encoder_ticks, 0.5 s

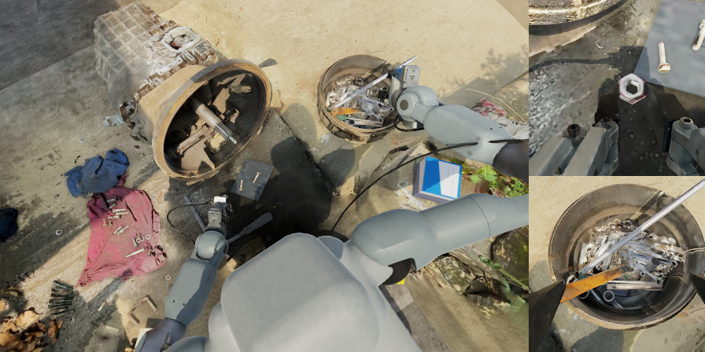R joints -16 -18 -47 106 122 -16 28, 375 -647 405, 48 -33 -81, -56 -83 1, 100. L joints 53 -61 29 -89 -37 25 -18, 413 -13 106, 55 -40 -73, -58 -81 1, 21. Camera 88 10 1462, 23 -15 -96, -54 -84 0
1868,1844,1518,3257,3438,1867,2368,100,2649,1352,2383,1035,1623,2336,1849,21

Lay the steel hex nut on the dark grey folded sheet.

1868,1844,1518,3257,3438,1867,2368,101,2572,1200,2477,1208,1681,2346,1907,0
